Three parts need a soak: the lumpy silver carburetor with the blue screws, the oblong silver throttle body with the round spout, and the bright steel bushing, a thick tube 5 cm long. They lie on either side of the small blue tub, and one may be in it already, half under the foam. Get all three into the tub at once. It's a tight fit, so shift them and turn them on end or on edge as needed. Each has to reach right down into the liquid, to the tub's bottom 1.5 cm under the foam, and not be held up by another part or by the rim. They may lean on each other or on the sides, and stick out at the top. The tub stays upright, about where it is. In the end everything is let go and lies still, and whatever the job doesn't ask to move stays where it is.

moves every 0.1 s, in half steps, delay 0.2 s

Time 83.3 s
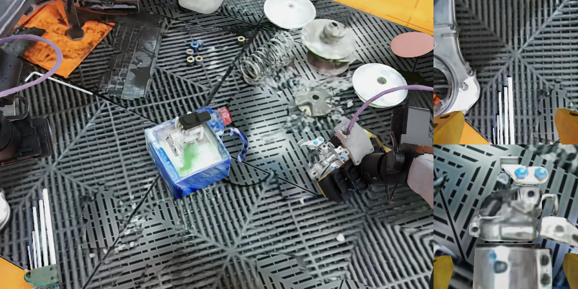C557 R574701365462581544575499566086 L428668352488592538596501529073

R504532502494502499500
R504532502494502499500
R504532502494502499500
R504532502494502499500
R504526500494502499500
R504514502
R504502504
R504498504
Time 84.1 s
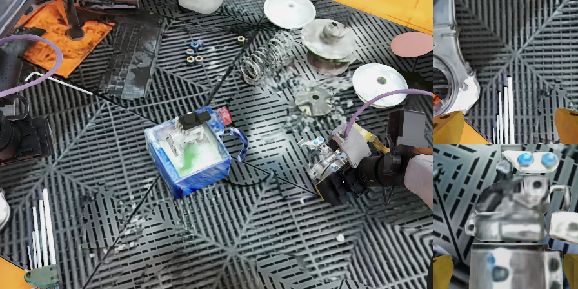C557 R574705365462582542575501566086 L428668352488592538596501529073

R504498504
R504498504
R504498504
R504498504
R504498504
R504498504
R504498504
R504498504
R502498504
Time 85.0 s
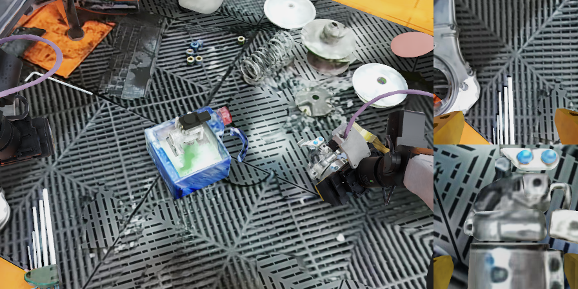C557 R574706365462583542576502565087 L428668352488592538596501529073

R502496504
R502496502
hold
hold
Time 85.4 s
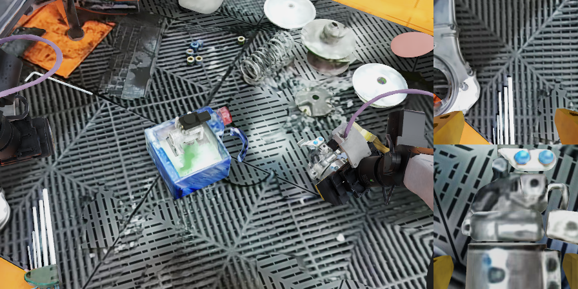C557 R575706366463583542576501565087 L428668352488592538596501529073

hold
R500498500500500500460
R500498500500500500460
R500498500500500500460
R500498500500500502460
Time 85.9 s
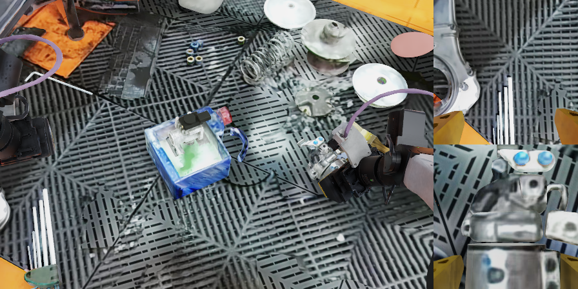C557 R575705366463583542576501565068 L428668352488592538596501529073

R500498500500500502460
R500498500500500502460
hold
hold
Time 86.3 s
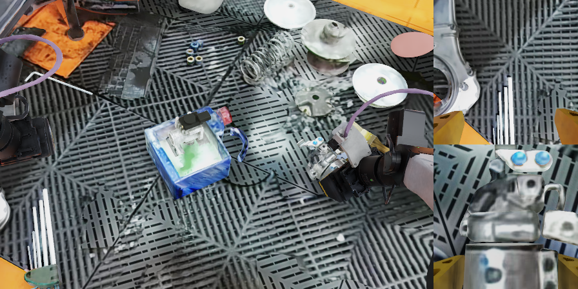C557 R575705366463583542576501565065 L428668352488592538596501529073

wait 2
R500468500
R500436500
R498406500
R497380506508500501490
R479372488512504499490
R457368466516506498490
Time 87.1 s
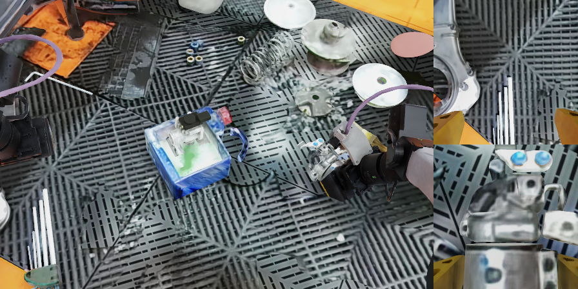C557 R574703364462585537576506565065 L428668352488592538596501529073

R439392448516508500490
R426426436514508501490
R432462437510510501490
R439478444510512499490
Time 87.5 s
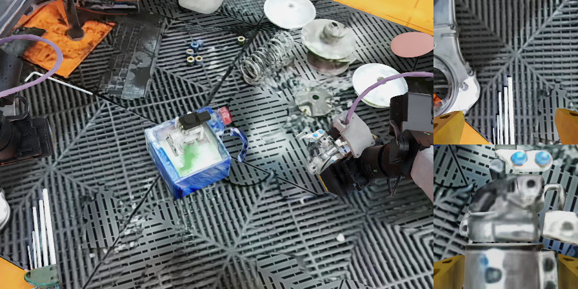C557 R569689358464585539578504563065 L428668352488592538596501529073

R444472454516514500490
R443460464522516500490
R443454468526516501490
R443454470526516501490
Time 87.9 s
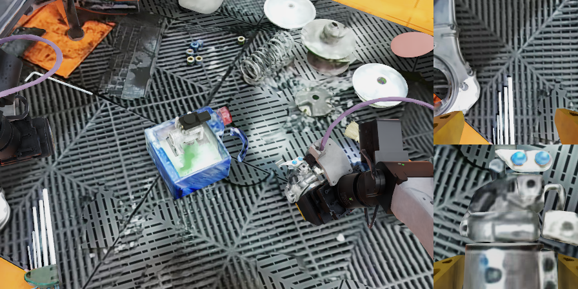C557 R558692344466587535580507560065 L428668352488592538596501529073

R443460468524516502490
R443464466522518502490
R443466466522518502490
R445466468524520502490
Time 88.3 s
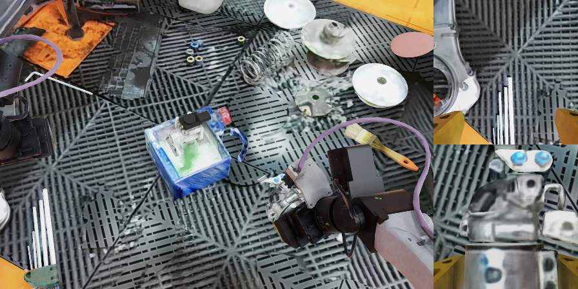C557 R547692334469588537582505557065 L428668352488592538596501529073

R445468470524520504490
R445472470523522506490
R452474477523522506490
R463494490523520506490
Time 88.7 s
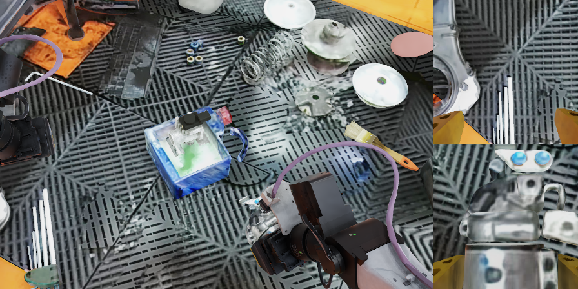C557 R538693323472588538584503554065 L428668352488592538596501529073

R475510506523518508490
R488504521525516509490
R491504529525514509490
R488502537525510509490
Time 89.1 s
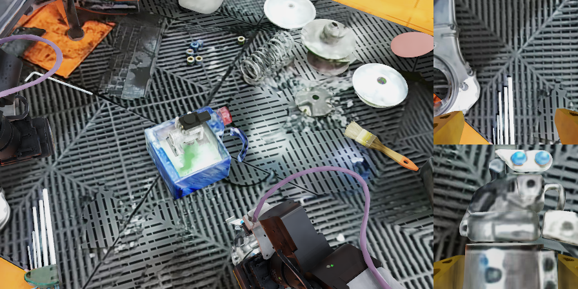C557 R532698315475589538586503550065 L428668352488592538596501529073

R486506537525506509490
R489498533523504508490
R487494533523504508490
R486488535523504508490
